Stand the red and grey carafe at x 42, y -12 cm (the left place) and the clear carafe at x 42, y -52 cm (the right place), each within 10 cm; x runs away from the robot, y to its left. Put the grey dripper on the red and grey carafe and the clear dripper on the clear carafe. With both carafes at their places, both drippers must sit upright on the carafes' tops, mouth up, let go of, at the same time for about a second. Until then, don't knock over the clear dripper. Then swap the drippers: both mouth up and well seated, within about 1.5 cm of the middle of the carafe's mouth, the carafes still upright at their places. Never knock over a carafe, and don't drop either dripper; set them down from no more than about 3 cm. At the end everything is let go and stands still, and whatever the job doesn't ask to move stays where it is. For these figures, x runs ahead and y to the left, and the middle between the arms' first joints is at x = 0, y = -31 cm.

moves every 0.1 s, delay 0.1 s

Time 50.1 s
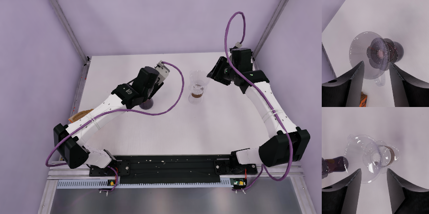C561 R551676390475561575588546492041 L478674380515557581573548452041

R502502499
R501502499
R501502499
R501501499
hold
R497511506500501500500 L502512505500499500500
R493521513500502500500 L505525510500497500500
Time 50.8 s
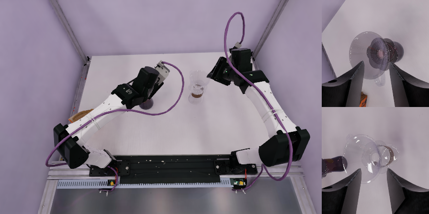C561 R551677390475561575589546492041 L478675380515557581573548453041

R492528518 L506532515
R492528519 L507532518
R492517516501502502500 L506519517501499498500
R494508513503502503500 L506508515503499496500
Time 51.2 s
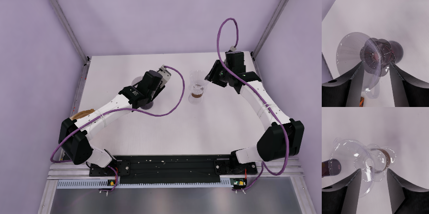C561 R550687394477564573590543490041 L478686383511560579573550453041

R494502511503502503500 L507502512503501496500
R494503509503501503500 L507503509502501497500
R495502506501501503460 L506503505501502498460
R495501503500501502460 L505502503500502499460
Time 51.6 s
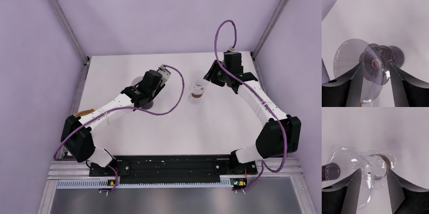C561 R550689397478562575589544490027 L478688387510557581575549456029

R495499501500501502473 L505500500500503499471
R496499500500501502492 L505499500500503499492
R496499500500501502491 L505500499500502499492
R497499500500501502491 L505500499500502499492
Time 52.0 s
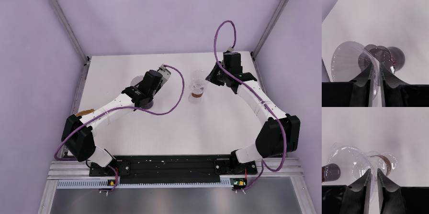C561 R549689398478562575589544490009 L478688387510557582575550456008

R497485499 L504486499
R497470498 L504472498
R501449497500503502491 L507451497499504499492
R504429496501505502491 L511432497500505498492
R522440491501516503491 L536441496500515498492
R540464484498527503491 L558463491499525500492
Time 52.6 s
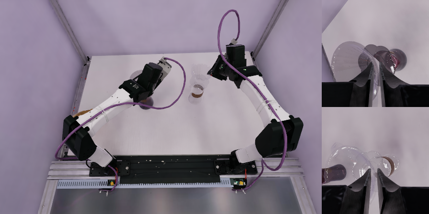C561 R550676399479560577589545490009 L480675389511555583576549457008

R557492476495537503492 L579490487497535503492
R566497474495542503491 L590503485496541505492
R569495475498544502491 L593499487498542503492
R568493477500545502491 L594488488500543500492
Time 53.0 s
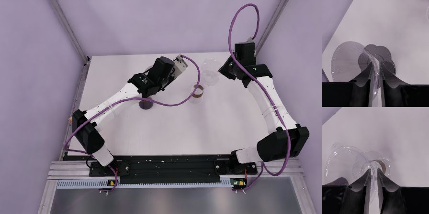C561 R564672395502562579582544464009 L501673388531558575561549437008

R564494478501543502491 L596481488502543498492
R561496478501541502491 L597480486502544497492
R551496480501535502492 L591484484501543498492
R541495482501529502492 L584488482501541498492
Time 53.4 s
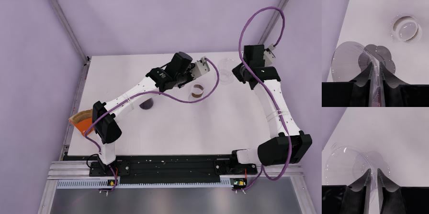C561 R585671390534562571560544433009 L532672388558558557532548419008

R529494484502521502491 L562496480500533499492
R521493487502516501492 L543503479500526499492
R517492489502513501492 L524506478500519500492
R514492489502511501492 L516501482501514498492
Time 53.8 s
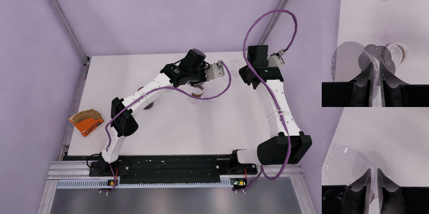C561 R591672388543562566550544426009 L545676387568559544514548413008

R511492490502509501492 L513500484501510497492
R509491492502507501492 L512499486501509497492
R507491493502506501492 L512488487502508495492
R506491493502505501492 L513478488503508493492
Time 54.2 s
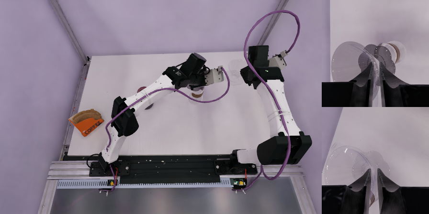C561 R592672388545563564547544423009 L546683385567563540509546412008

R506491493502505500492 L513477488503507493492
R505490493502505500492 L511478487503507494492
R505490493502505500492 L510479487503507495492
R505491494502505500492 L510479487502507495492
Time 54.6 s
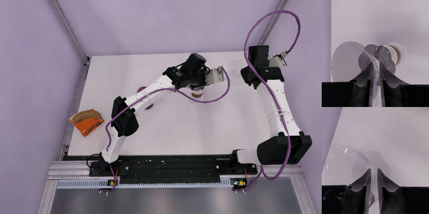C561 R593672387546563563546544423009 L546683386568562540509546412008

R504490494502504501492 L510478487502507495492
R504490494502504501492 L510478487502507495492
R504490494502504501492 L510478487503507495492
R504490494503504501492 L510478487502507495492
R504490495503504501492 L510478487502507495492
R504490495503504501492 L510478487502507495492
R504490495503504501492 L510477487502507494492
R504490495503504501492 L510478487502507495492
R504490495503504501492 L509478488502506495492
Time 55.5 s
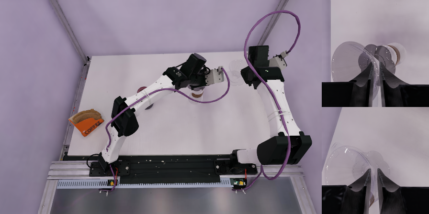C561 R593672387546563563546544423009 L547683385569562539508546412008

R504490495502504500492 L508478489503505495492
R503490495502503500492 L507478490503505495492
R502491496 L506478491503505495492
R502492498 L506478491503505495492
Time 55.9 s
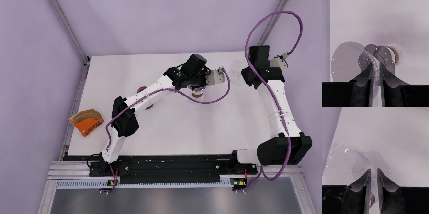C561 R594672386548563562543544422009 L547683384569562538508546412008

R501492499 L506478491503505495492
R501493499 L506479491502504495492
R501493499 L506479491502504495492
R501493499 L506479491502504495492
R501493499 L506479491502504495492
R501493499 L506479491502504495492
R501493499 L505479492502504495492
R501494500 L504480494503503496492
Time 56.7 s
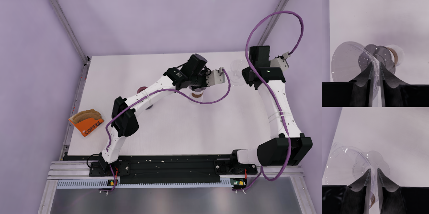C561 R594671386548562562543545422009 L548683383570561537506546411008

R500497500 L501481497503502496492
L500485500503501497492
L499489500
L499492500
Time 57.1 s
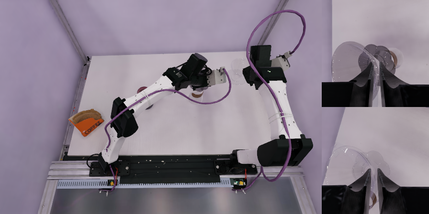C561 R594669386548561563543546422009 L549680382572559536506547412008

L499493500
L499494500
L498494500
L499503498501500501492
L499511497501500504492
L499516496501500504492
L499518497501500504492
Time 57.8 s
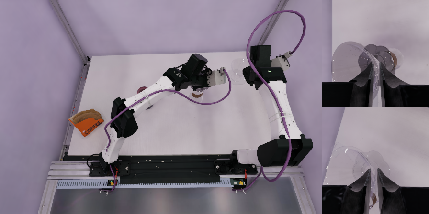C561 R594669386548561563543546422009 L550681381572559535505547412008

L497518500501499504492
L496512504502498502492
L497506505503498501492
L497505505503498501492
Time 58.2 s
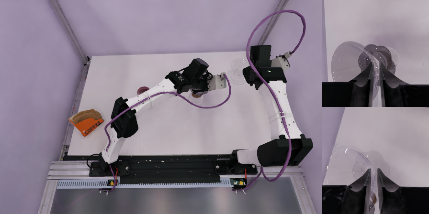C561 R594669386548561563543546422009 L550686380571562534502546411008

L496501505503498501534
L495501504502498501534
L494501503502497502530
L494502503501497502500
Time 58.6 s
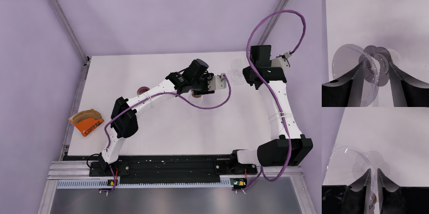C561 R594669386548561563543546422009 L551687380572560535503547412040

L493502503501497502500
L494503502501498502500
L494503502501498502500
L487490499501498503500
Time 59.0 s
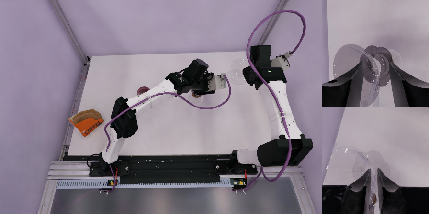C561 R594669386548561563543546422009 L551686380572560535503548412041

L481476496500498503500
L468456491500497503500
L459440489500496502500
R487494501500496500492 L437442494501490502500
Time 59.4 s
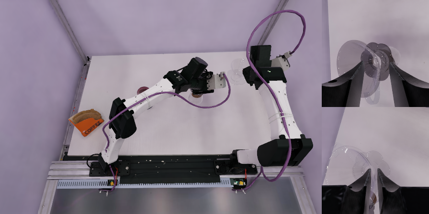C561 R594669386548561563543546422009 L547678378572560535503548412041

R473487501500493500492 L418455500500484502500
R450475502500488500492 L403476506498478504500
R433465504501484500492 L397494513496474506500
R422468503500482499491 L400503515495473506500
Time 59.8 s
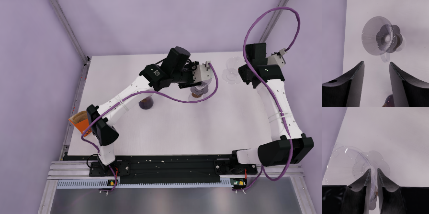C561 R585665387543561567549546426009 L528659376571555545513552415041

R421476500498482499492 L404507514494473507500
R421490498497483498492 L404507512493474506500
R421498498497484497492 L404503511493474505500
R420506498497485497492 L403503508493474505500
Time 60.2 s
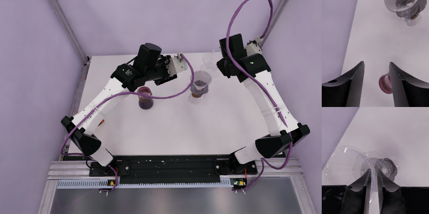C561 R557656388526560576565547440009 L500654380559555559532552421041

R420508500498485498492 L403503506493474505500
R420512502500486498492 L404505505492474505500
R421516503500486499492 L405507505491475504500
R420518504501486499492 L410508504491477504500
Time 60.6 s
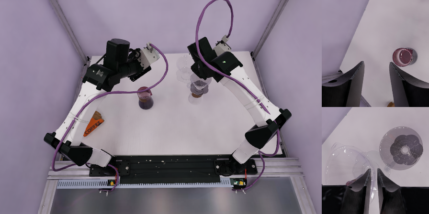C561 R529660388513562577576543452009 L470647384543554573551552432041

R417517507503485501492 L416506503491479503500
R415516509504485502492 L435504500492485502500
R414516509504484502492 L449500499494489502500
R416514509504484502492 L467502498494494501500
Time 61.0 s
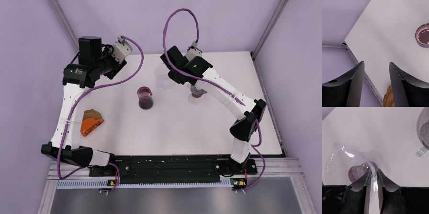C561 R501670388500563577584541466009 L441645387522556580566551445041

R418514507504484502492 L478506498494496501500
R437516504503486502492 L484508499494497501500
R453517501502488502492 L485510500494497501500
R474515499501492502492 L488509500494498501500
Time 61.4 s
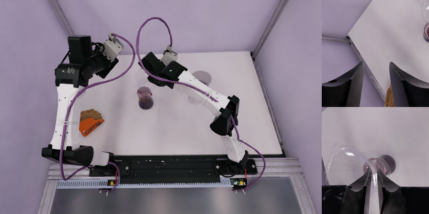C561 R482677390492562578587542476009 L437644386520556580568551447041

R484513501501494502492 L492509501494498501500
R489516499501495501492 L495509501494499500500
R491513498500495501492 L496511502494499500500
R492503498501496502492 L495513502494499500500
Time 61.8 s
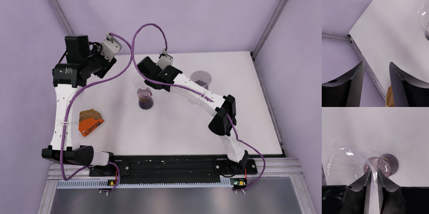C561 R478683391491562578588541478009 L436643385520556580568551448041

R492492498502496503492 L495513503494499501500
R493489498502496503492 L495513503494499501500
R494491497502496503492 L495513503494498501500
R495491497502496502492 L495513503494498501500
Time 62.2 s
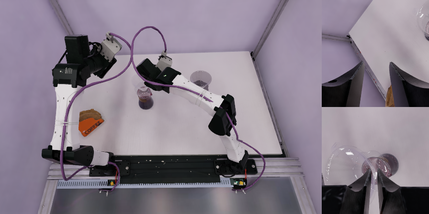C561 R478685391490562578588541478009 L436643385520556580568551447041

R495491497502496502492 L495513503494498501500
R496491496501496502492 L495513503494498501500
R496491496501496502492 L494513503494498501500
R496491496501496502492 L494513503494498501500
R496491496501496502492 L494513503494498501500
R496491496501496502492 L495513503494498501500
R496491496501496502492 L495513503494498501500
R496491496501496502492 L495512503494498501500
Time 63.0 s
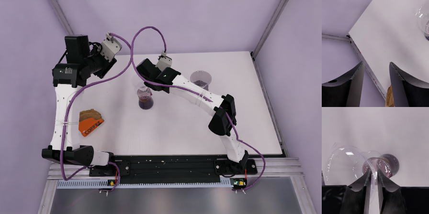C561 R477685391490562578588542479009 L436643385520557580568551447041

R497491496501497502492 L495511503495498501500
R498491496501498502492 L495510503495498500500
R499491497 L495509503496498500500
R499492497 L495509503496498500500
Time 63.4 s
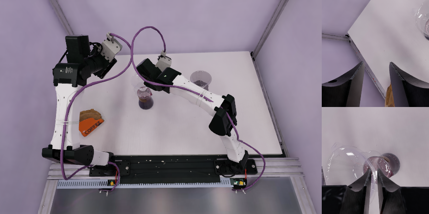C561 R477684391488562578588542480009 L436644385520557579568551446041

R499494497 L496509503496499500500
R499495497 L496509503496499501500
R499495497 L496509503496499500500
R499495497 L497509503496499500500
R499495498 L497509503496499500500
R499497499 L497509503496499500500
